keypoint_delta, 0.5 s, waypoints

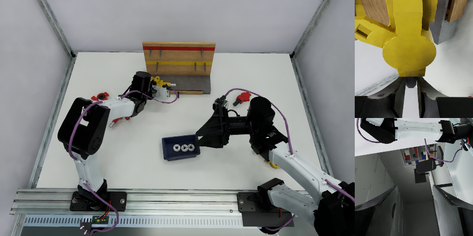R 68 666 314, -100 7 -2, 7 99 -12, 54. L -169 846 657, 5 55 84, -2 84 -55, 17. Camera 938, 0 87 50, 100 0 0

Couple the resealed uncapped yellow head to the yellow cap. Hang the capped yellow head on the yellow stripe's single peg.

R500500500500504500500495501 L500484521495490506493519489
